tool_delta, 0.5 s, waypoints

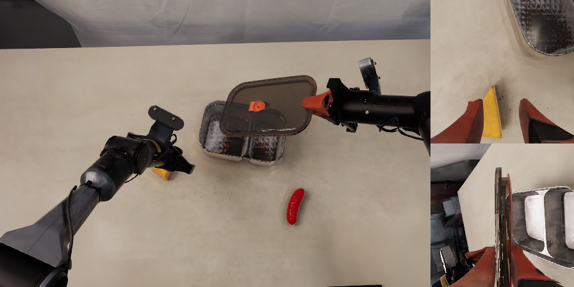R 203 640 356, -77 52 37, 50 85 -17, 14. L -104 760 295, 21 91 36, 88 -1 -48, 31. Camera 865, 0 92 38, 100 0 0

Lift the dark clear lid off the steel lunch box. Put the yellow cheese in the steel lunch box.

R532519436500516507494 L455475491511502484548
